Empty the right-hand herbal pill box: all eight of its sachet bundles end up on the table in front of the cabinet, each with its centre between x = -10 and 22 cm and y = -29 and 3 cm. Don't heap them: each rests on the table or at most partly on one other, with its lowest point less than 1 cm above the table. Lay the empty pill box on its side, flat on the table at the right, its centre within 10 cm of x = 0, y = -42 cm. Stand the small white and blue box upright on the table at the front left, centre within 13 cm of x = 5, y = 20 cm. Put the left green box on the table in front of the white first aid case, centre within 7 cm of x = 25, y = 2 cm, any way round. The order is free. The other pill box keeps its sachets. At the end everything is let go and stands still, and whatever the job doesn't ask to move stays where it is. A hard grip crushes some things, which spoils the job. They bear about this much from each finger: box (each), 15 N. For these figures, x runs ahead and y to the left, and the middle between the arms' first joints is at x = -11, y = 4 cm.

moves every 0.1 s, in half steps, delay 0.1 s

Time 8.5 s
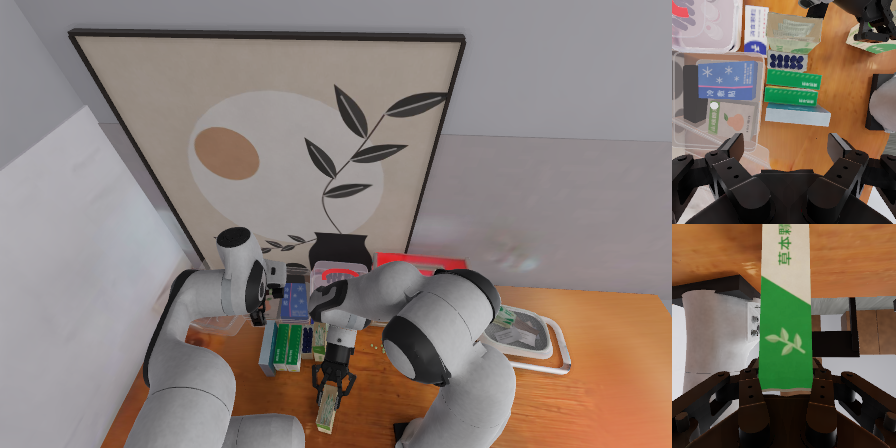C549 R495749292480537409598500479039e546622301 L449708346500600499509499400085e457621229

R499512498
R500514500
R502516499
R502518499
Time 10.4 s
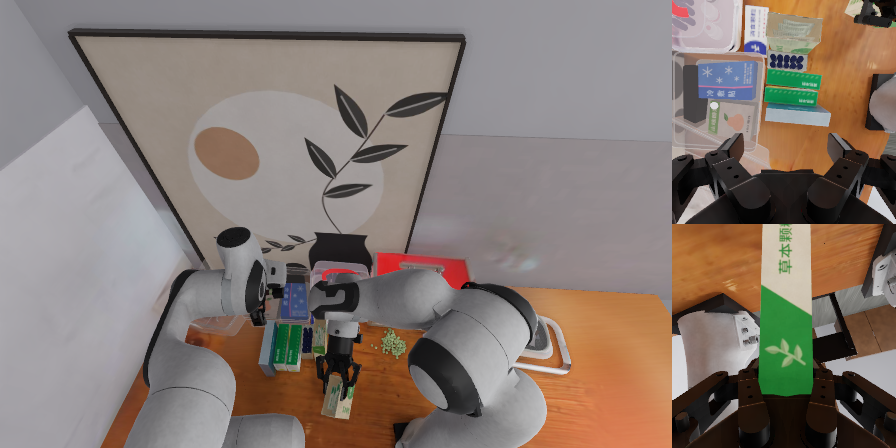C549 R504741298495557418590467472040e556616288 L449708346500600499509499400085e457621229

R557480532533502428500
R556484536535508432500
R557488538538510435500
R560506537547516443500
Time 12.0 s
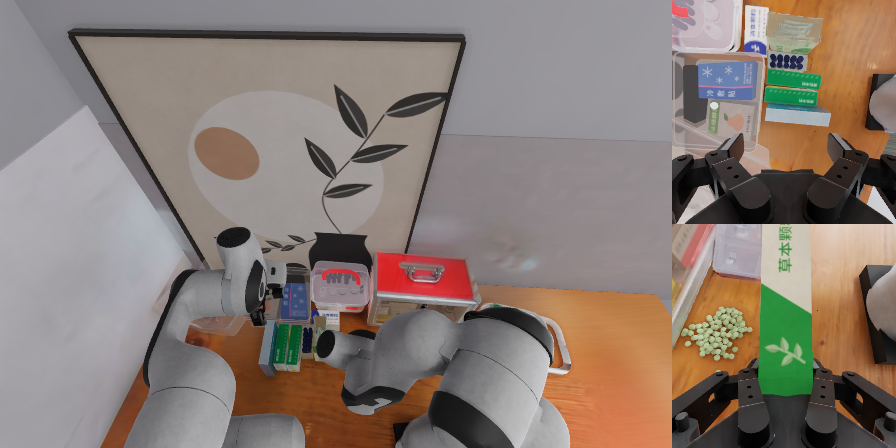C549 R540767321554584505511499401040e557615277 L449708346500600499509499400085e457621229

hold
hold
hold
R499498503499502492500 L506506506502510499471
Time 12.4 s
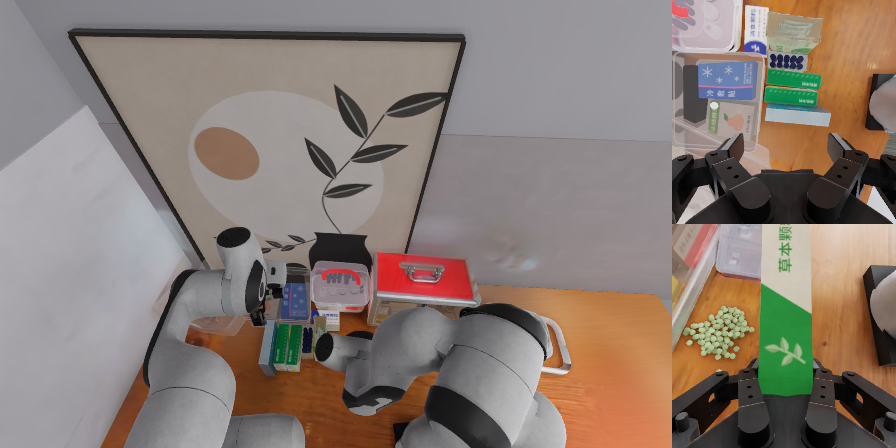C549 R540768321555583507512500401040e555615280 L449708346500600499509499400085e457621229

R496498501501502483500 L514510510501520497471
R488502502503500472500 L525520519503534495475
R484502501503500465500 L529526524503544495485
R490500503505500463500 L532528527504546494495
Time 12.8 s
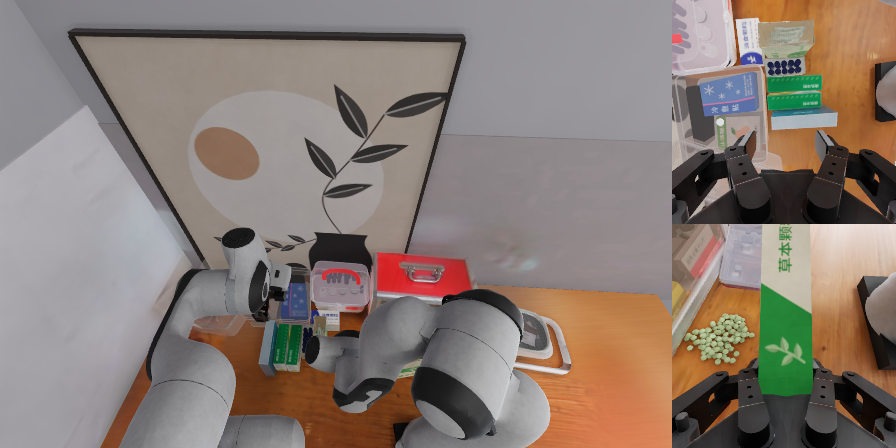C549 R539768321569572507511499401040e549618289 L453711349502600500484501401056e454620232

R496498506503500465500 L531528526504546494500
R525500506503500478500 L531526526504546494500
R547502508502500493500 L531526526504546494500
R564498511 L531526526504546494500
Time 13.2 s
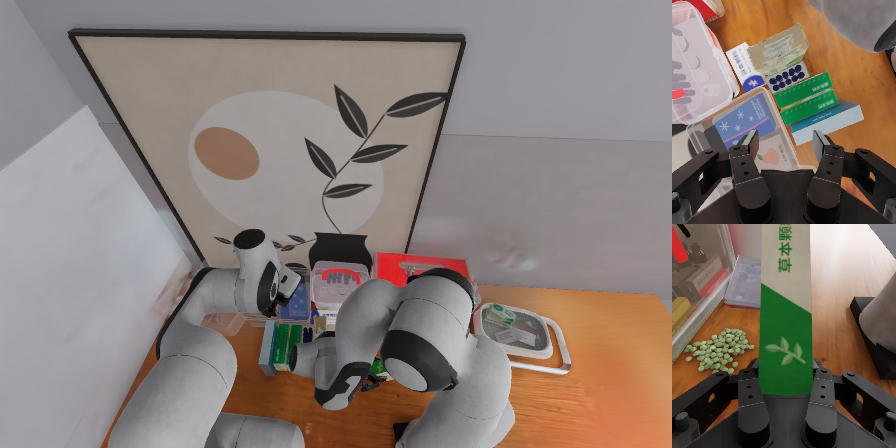C549 R543768322581559508510499401040e543623300 L460717354506600502450505413056e450618239

R561498507 L531524526504546494500
R555500507 L532524527502546493500
R555502507 L532526527502546493500
R559500508499500503500 L530526528504546494500
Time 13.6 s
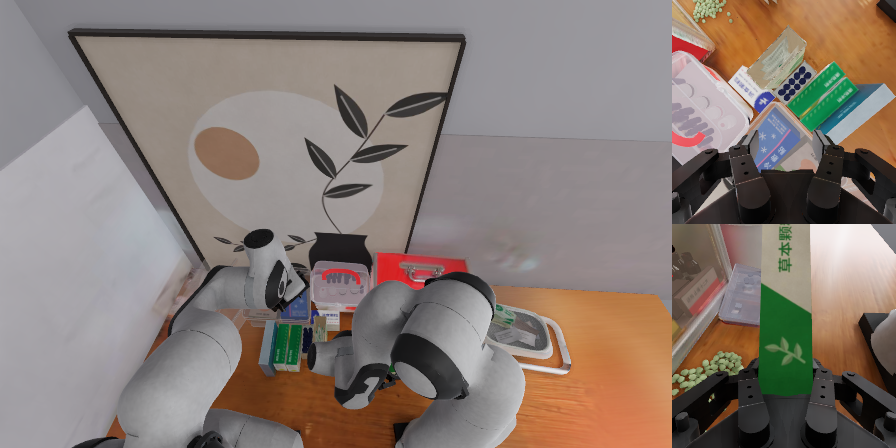C549 R555767323580559508510499401040e548620296 L467722359511599501423509437056e448615248

R557498507500500506500 L531524526504546494500
R557498509500500506500 L533524525504546494500
R559498506499498504500 L532526527504546494500
R549472507500502500500 L532526527504546494500
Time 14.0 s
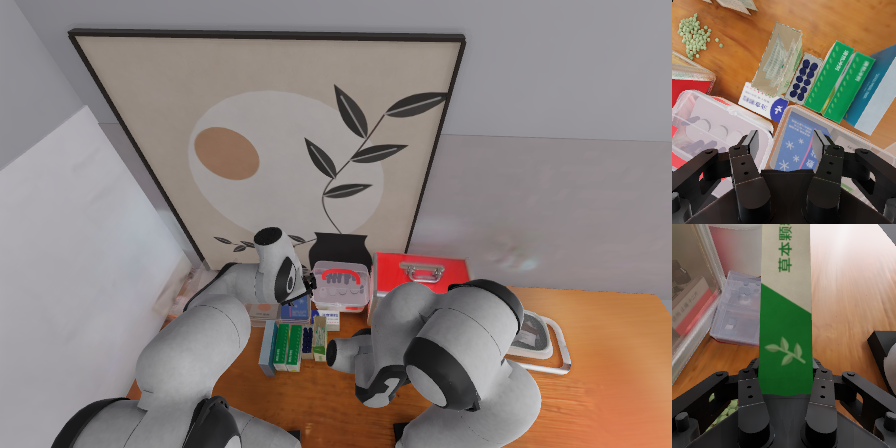C549 R568767324578562507510499401040e554617289 L474728364515599501406514468056e448614258

R537444509501504496500 L531524526502546493500
R526418510501506491500 L530522528503544495500
R527416504499508490500 L530524526503542495500
R517440501499506492500 L523518518503530495500
